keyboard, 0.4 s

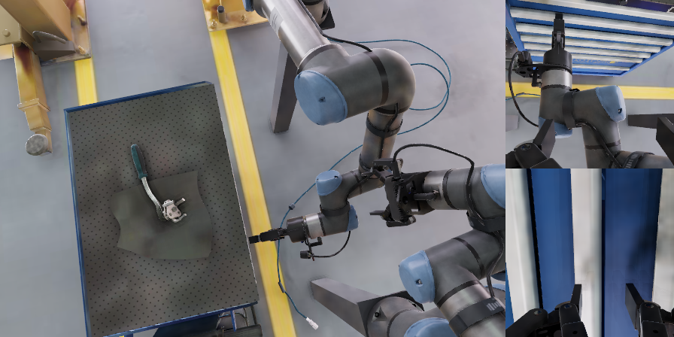R 3 1112 36, -96 20 -21, -19 -98 -5, 42. L 272 808 133, -46 88 11, -22 -23 95, 88. Camera 995, 0 97 23, 100 0 0

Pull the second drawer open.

R> a1 f13 s3 L> a9 f6 s2 l1
